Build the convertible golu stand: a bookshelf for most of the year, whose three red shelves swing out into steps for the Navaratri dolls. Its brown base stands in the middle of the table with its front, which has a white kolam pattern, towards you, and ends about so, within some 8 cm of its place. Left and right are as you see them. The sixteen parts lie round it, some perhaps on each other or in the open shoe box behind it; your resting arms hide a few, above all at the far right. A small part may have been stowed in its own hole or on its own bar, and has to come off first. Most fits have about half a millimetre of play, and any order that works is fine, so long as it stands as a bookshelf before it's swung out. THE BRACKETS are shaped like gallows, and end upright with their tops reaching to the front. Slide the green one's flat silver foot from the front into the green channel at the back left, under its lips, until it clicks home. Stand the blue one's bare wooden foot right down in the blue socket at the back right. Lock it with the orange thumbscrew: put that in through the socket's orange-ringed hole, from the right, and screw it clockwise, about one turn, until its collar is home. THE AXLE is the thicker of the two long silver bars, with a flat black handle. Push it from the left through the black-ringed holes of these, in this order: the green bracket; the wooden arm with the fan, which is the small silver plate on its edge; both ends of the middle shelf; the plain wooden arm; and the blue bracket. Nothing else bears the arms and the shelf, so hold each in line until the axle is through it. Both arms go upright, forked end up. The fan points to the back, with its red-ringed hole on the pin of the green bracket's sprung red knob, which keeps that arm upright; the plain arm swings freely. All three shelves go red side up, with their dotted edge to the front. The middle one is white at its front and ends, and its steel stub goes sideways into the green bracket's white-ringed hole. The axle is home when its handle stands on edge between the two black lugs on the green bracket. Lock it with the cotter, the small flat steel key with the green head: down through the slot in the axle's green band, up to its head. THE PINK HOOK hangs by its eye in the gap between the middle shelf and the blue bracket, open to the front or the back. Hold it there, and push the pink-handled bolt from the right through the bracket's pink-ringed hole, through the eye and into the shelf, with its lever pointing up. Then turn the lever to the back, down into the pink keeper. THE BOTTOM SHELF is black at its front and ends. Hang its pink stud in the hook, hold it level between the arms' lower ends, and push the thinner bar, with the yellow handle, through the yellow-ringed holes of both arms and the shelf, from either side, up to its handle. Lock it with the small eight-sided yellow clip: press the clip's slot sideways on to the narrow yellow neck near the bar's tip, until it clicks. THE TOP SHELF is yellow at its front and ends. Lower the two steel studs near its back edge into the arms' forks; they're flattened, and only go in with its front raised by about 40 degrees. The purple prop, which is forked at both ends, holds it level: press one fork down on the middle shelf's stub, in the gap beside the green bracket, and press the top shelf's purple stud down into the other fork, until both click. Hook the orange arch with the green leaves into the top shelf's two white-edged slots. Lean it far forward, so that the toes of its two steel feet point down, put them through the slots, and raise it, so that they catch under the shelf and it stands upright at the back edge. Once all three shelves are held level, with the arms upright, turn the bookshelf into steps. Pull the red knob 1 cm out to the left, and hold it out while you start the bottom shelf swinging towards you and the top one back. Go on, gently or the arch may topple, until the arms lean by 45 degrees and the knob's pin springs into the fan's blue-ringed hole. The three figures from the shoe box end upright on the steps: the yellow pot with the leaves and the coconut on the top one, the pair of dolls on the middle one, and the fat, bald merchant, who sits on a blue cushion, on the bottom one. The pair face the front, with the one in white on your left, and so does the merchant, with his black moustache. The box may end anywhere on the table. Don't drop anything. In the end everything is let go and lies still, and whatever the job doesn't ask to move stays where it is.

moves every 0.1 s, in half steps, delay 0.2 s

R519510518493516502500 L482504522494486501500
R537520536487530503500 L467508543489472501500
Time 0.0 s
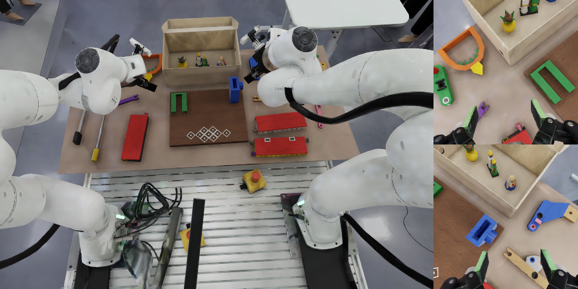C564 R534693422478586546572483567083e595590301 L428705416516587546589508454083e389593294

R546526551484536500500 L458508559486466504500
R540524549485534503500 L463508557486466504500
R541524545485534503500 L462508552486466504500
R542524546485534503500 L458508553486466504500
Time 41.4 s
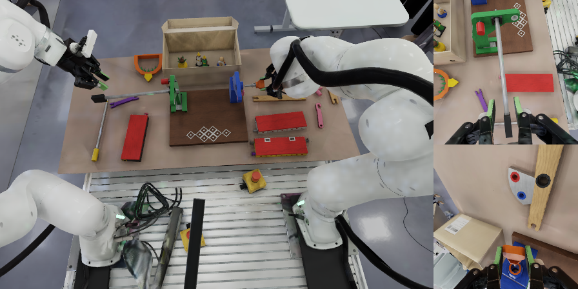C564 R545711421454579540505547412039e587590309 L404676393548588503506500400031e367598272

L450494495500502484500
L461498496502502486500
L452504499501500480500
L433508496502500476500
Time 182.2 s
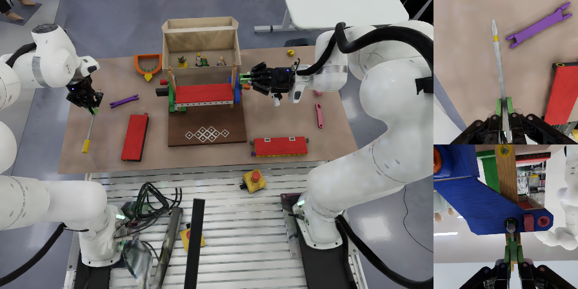C564 R519677400400496495505499400014e592591322 L378714388500598483600500501008e386593293

R501506498
R501512498
R500514500
R500518500
R500518500
R500512500
R500514500
R499514502
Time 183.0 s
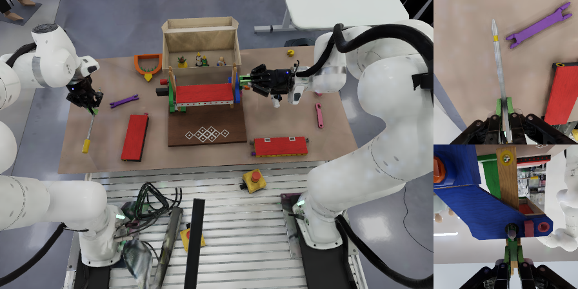C564 R519680400400496495505499400014e592592324 L378714388500598483600500501008e386593293

R499512502
R499506502
R499504502
R499504502
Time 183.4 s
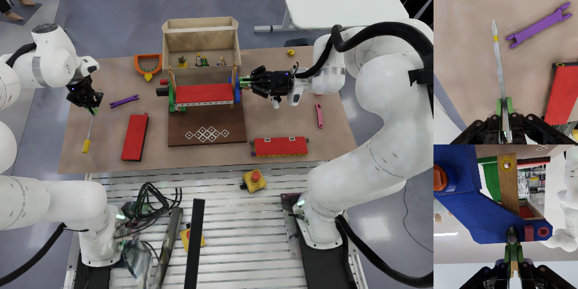C564 R519681400400496495505499400014e592592326 L378714388500598483600500501008e386593293

R499504502
R499504502
R499504502
R500500500
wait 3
R500500500500500500514
R500500500500500500507
R500500500500500500507
R498496499
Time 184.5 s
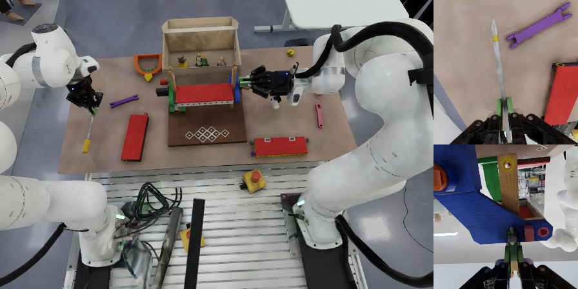C564 R519682400400496495505499400017e592592326 L378714388500598483600500501008e386593293

R500496500
hold
hold
hold
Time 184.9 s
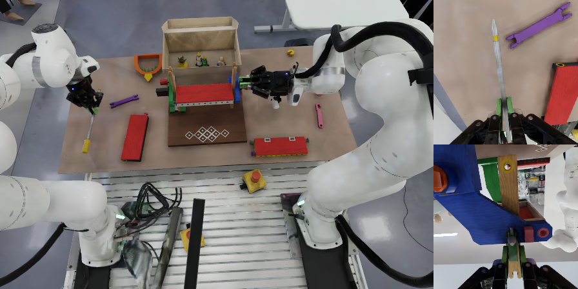C564 R519682400400496495505499400020e592592326 L378714388500598483600500501008e386593293

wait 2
R529498503501502496500
R557494506504504493500
R555482512508510481500
R525470511510514472500
R502466510510516466505
R505468509510516466505
